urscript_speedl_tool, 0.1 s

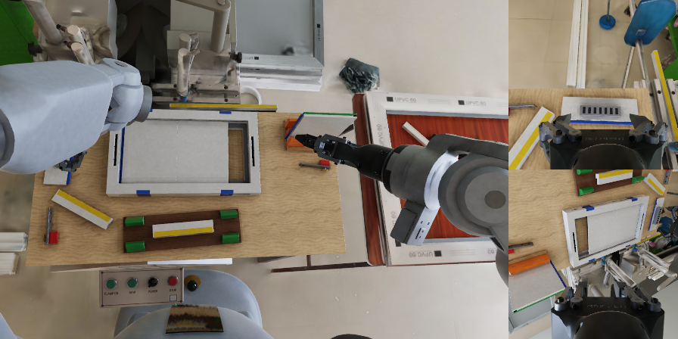R 191 603 228, -48 75 46, -85 -53 -1, 40. L -271 808 267, -49 87 2, -3 -3 100, 93. Camera 1068, 15 95 27, 99 -16 0

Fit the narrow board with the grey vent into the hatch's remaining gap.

speedl(in_tool([0.000, 0.000, 0.000, 0.00, 0.00, 0.00]), a=5) # right
rq_move(154) # right
speedl(in_tool([0.014, 0.004, 0.015, 0.01, 0.08, 0.08]), a=5) # left
rq_move(21) # left
